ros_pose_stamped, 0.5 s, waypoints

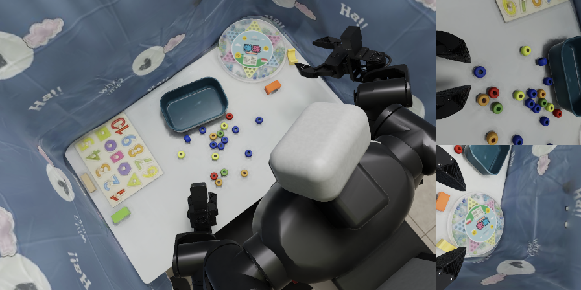R 378 -352 247, 80 17 -57, 24 -97 4, 92. L 215 183 71, 45 -27 -85, -50 -86 0, 39. Camera 117 188 1157, 19 -14 -97, -60 -80 0
right_pose: {position: {x: 0.3784, y: -0.3518, z: 0.2470}, orientation: {x: -0.879, y: -0.115, z: -0.462, w: 0.038}}
right_gripper: {position: 0.0924}
left_pose: {position: {x: 0.2145, y: 0.1830, z: 0.0713}, orientation: {x: 0.929, y: -0.251, z: 0.261, w: 0.072}}
left_gripper: {position: 0.0393}

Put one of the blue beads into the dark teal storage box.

left_pose: {position: {x: 0.2434, y: 0.1721, z: 0.0160}, orientation: {x: 0.929, y: -0.251, z: 0.262, w: 0.071}}
left_gripper: {position: 0.0376}
